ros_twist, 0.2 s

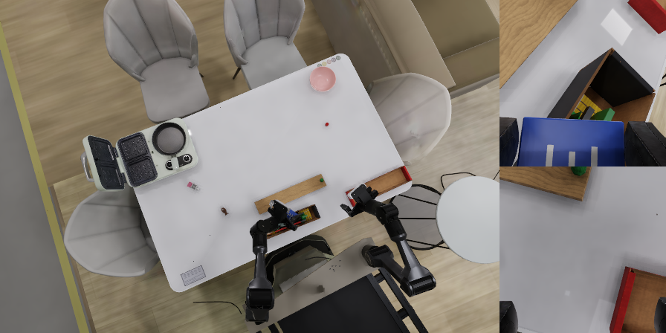R 267 -280 162, 36 14 -92, 27 -96 -4, 74. L 321 -21 116, -2 -76 -65, -79 -38 48, 53. Camera 401 135 1497, 13 -5 -99, -42 -91 -1

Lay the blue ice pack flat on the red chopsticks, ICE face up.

right_twist: {linear: {x: 0.000, y: 0.000, z: 0.000}, angular: {x: 0.00, y: 0.00, z: 0.00}}
right_gripper: {position: 0.076}
left_twist: {linear: {x: -0.033, y: -0.008, z: -0.015}, angular: {x: 0.14, y: -0.49, z: -0.47}}
left_gripper: {position: 0.048}
